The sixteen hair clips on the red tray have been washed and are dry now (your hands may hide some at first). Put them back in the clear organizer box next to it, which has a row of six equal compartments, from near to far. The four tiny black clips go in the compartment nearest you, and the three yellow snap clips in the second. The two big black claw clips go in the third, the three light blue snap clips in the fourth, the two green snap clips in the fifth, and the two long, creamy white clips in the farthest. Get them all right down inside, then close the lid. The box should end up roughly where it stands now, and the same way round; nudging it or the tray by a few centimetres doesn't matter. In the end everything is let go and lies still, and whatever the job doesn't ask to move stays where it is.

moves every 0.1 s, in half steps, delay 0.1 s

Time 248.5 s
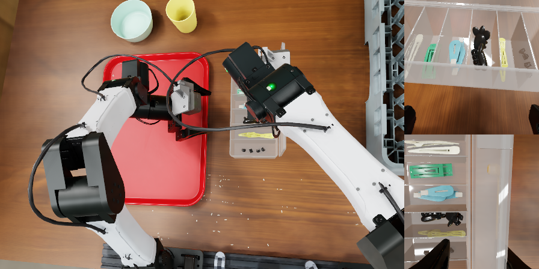C574 R501681299511595528599490496037 L461698301585552503505498400093

R474466532530504476494 L408470497503470508500
R482466531525504484494 L427480496501476508500
R484468531525502484500 L427480494498476506500
R484468531527502482500 L421482492494474506500
R478470530526500478500 L405478493494468506500
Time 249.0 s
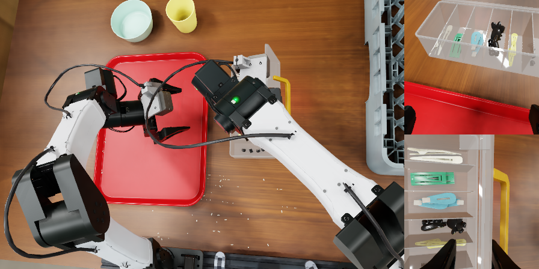C574 R496681299525589537597474496028 L447691301583552519522501402093

R482470527523500484500 L423484496497474508500
R484472529523500484500 L425484494497476508500
R488472527523500482500 L421486492492474507500
R484476527525500480500 L405482491493468509500
R486476525521500484500 L421484496497474508500
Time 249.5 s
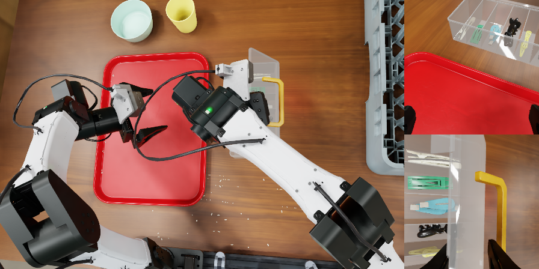C574 R492683299537582543591459498028 L433686300579552533539500408093

R478482528523500484506 L422480498497474510500
R470488528523498484506 L414478499495472510500
R462494527523496484500 L406474499495470510500
R454510526523496488500 L400470502497472512500
R450514530524496494500 L404470502499476512500
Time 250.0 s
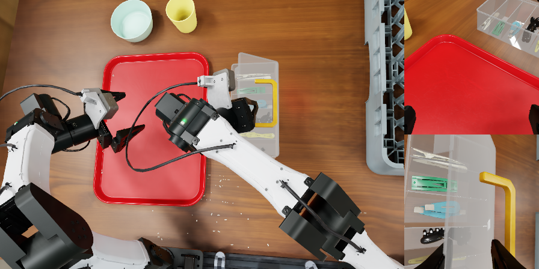C574 R486688299547573549584446500033 L419682300572553545555498416093

R464504529522498498500 L424478500499482512500
R474502526520498500500 L450490500499488512500
R478498526520498504500 L468498499497494510500
R484498523518498503500 L474500498497496510500
R487502515514498497500 L474500500497496510500
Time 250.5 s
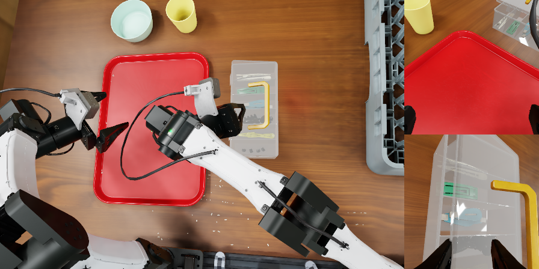C574 R479695300547568557583444499033 L411678300568553551561498421093

R485500513512498497500 L472500500497496510500
R483496513512498499500 L472500500497496510500
R479488516512500503500 L478502500497496508500
R475490518510502505500 L488504499496498506500
R473488518509502507500 L494504498
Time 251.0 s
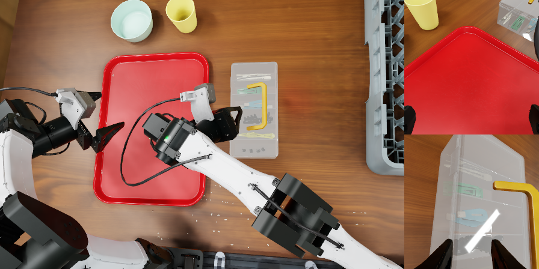C574 R477697300548565559580441500033 L408678300565556552562500422093

R473482520511502507500 L496500500
R477476520511502509500
R481476520511502509500
R489476519511502507500
R491476519508502505500
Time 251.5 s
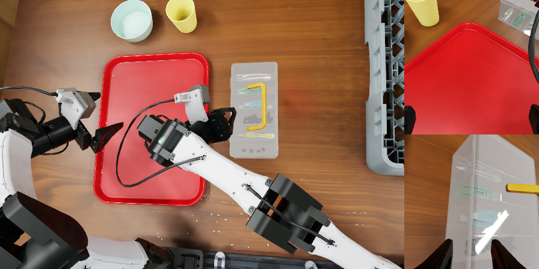C574 R474698300547565560581441500033 L408678300564557551562501422093

R491476519508502505500
R491476519511502507500
R497480516508502505500
R501484510506502504500
R501486510
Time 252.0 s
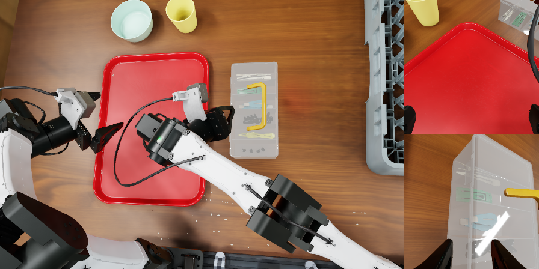C574 R473697301547564561581442499033 L408678300564557551562500422093

R501490508
R500490506
R500494504
R500494502
R500496502
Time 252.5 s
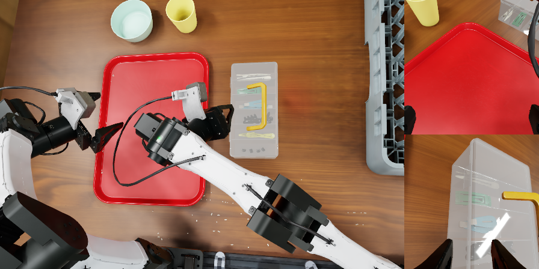C574 R473696301547563562582442498033 L408678300564557551562500422093

R500496500
R500496500
R500496500
R502496500
R502496500
R502496500
R502496500
R502496500
R501474492
R499452484500498502500
R502422470501490516515
R503398462502484532515
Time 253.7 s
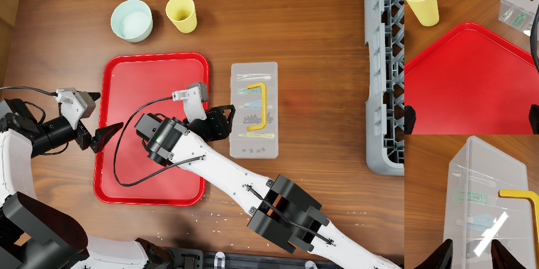C574 R474694301547564561582442497037 L408678300564557551562500422093

R525394436499476536529
R542414418493470533522
R548458416486470523529
R539492429483470513519
R528512442483474507509
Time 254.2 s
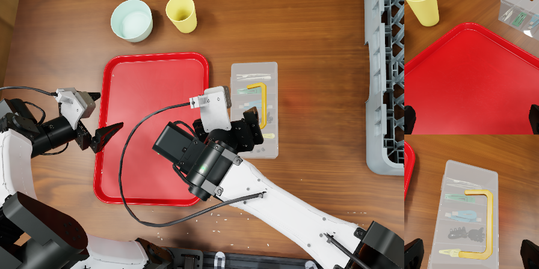C574 R482673291521569570595468503084 L408678300564557551562500422093

R522518452484478503500
R511516467486484501500
R508512473490486501506
R506512475490488503506
R510512475490488501500
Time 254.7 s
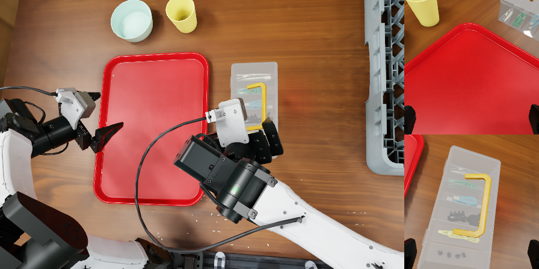C574 R487672284511573568596474512092 L408678300564557551562500422093

R508508477492488503500
R508508479492488503500
R508510479492490501500
R511510481492490501500
R507512485494492498500
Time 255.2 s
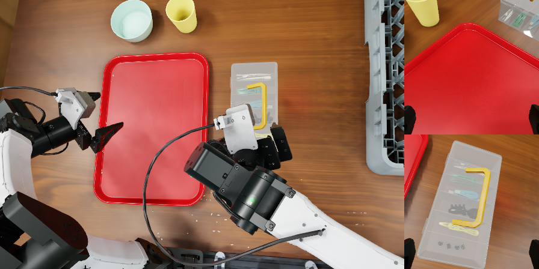C574 R489671281506574567596478516093 L408678300564557551562500422093

R503514490494492498500
R499514492494494496500
R499516492494494496500
R499516492494494496500
R499516492494494496500
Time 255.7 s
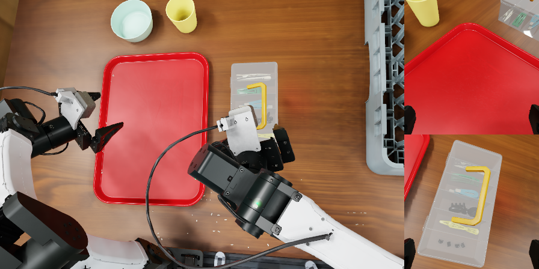C574 R489671280504574567596479517093 L408678300564557551562500422093

R500512494494494496500
R500508496
R500506498
R502504500
hold
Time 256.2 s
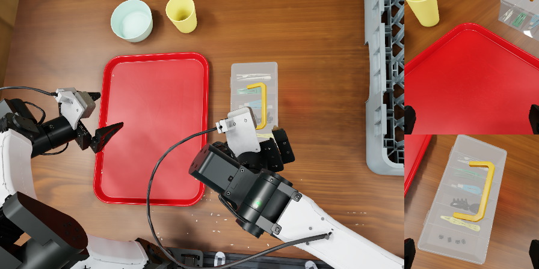C574 R489672279503576565596479520094 L408678300564557551562500422093

hold
hold
hold
hold
hold
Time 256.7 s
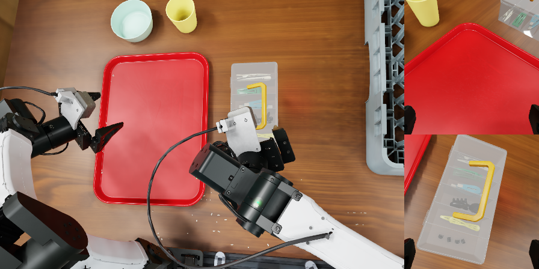C574 R489672279503576565596478520094 L408678300564557551562500422093

hold
hold
hold
hold
hold
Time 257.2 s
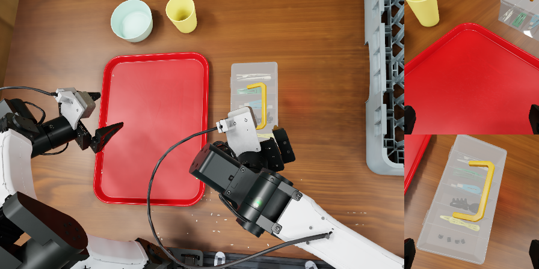C574 R489672279503576565596478520094 L408678300564557551562500422093

hold
hold
hold
hold
hold
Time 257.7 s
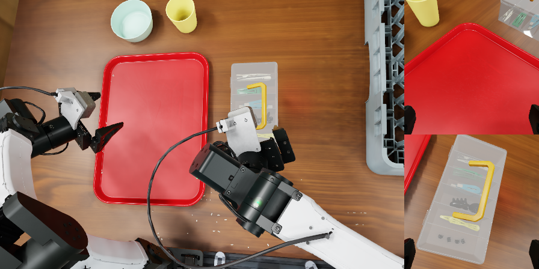C574 R489672279503576565596478520094 L408678300564557551562500422093

done
